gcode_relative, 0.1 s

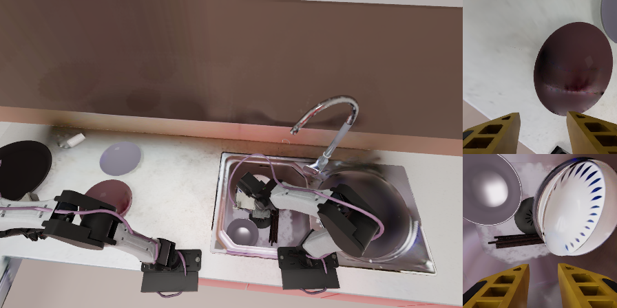R 186 -85 228, 26 -2 -97, 96 -12 26, 25. L 102 559 370, 40 -9 -91, 69 -63 36, 40. Camera -169 27 1145, 54 -1 -84, -2 -100 -1

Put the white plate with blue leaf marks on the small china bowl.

T1 G91 G1 X0.3 Y0.5 Z-0.2 A0.0 B0.0 C0.0 S25.8
